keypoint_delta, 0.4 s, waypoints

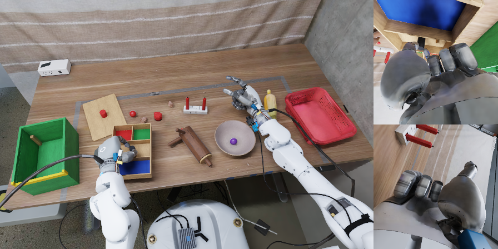R 155 686 620, -97 -6 25, -22 -35 -91, 95, tips -63 -111 233, -62 -224 231, -20 -142 134, 1 -143 131, 21 -149 124. L -205 753 381, 24 92 31, -77 -1 63, 18, tips -63 151 217, -63 178 218, -32 149 122, -11 150 120, 9 156 113. Camera 850, 0 84 54, 100 0 0

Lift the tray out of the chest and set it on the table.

Rr500500500 L514551500514502484486502508t500500500i500500500l500500500
